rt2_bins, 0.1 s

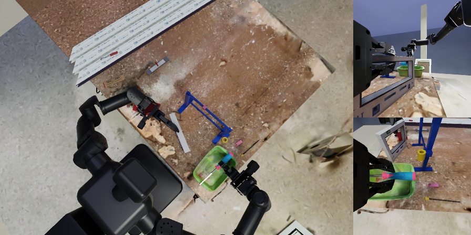R 423 -263 110, 6 50 -86, 1 -87 -50, 26. L 374 52 159, 14 -99 -1, -1 1 -100, 22. Camera 247 -63 1492, 13 13 -98, 72 -69 0

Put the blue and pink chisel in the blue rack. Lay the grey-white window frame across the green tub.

0 128 132 141 131 124 130 255 128 128 128 128 128 128 255
